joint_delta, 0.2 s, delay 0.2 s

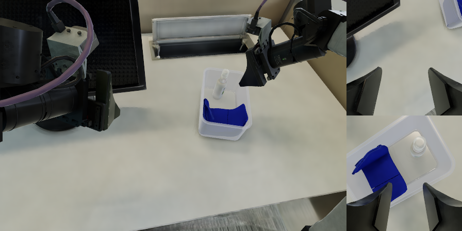R joints -8 110 96 -48 -35 -43, 451 -295 164, 45 52 -72, 71 -70 -6, 48. L joints -32 77 67 -27 2 -6, 323 96 236, 67 -46 -59, -50 -86 11, 74. Camera 58 -6 576, 55 -11 -83, -12 -99 6

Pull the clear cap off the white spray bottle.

R505542530527437443499 L436555448726479497499
